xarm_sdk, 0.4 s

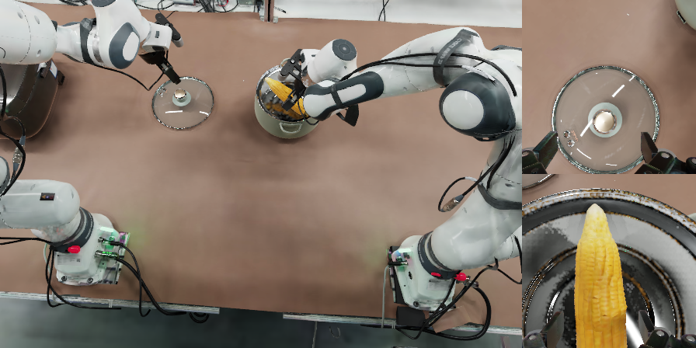R 519 -93 85, 18 34 -92, 88 -48 0, 78. L 527 316 176, 16 -19 -97, -76 -65 0, 86. Camera -174 -28 1071, 37 2 -93, 7 -100 1
right.set_servo_cartesian([519.1, -93.0, 84.9, -179.8, -22.6, 61.1])
right.set_gripper_position(767)
left.set_servo_cartesian([527.5, 316.1, 175.6, 179.9, -14.5, -49.2])
left.set_gripper_position(850)

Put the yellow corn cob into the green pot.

right.set_servo_cartesian([500.4, -125.4, 172.9, -179.7, -22.4, 61.0])
right.set_gripper_position(764)
left.set_gripper_position(846)
